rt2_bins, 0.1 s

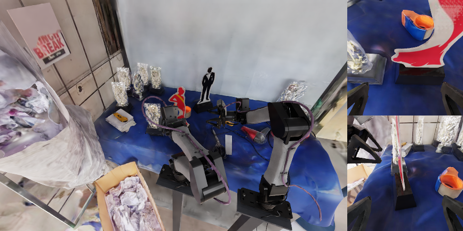R 327 122 170, -8 98 -21, 100 8 0, 88. L 224 303 154, 77 20 -60, 28 -96 4, 89. Camera -369 103 765, 71 24 -66, 32 -95 0

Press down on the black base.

0 128 128 128 128 128 128 0 128 128 128 128 128 128 1
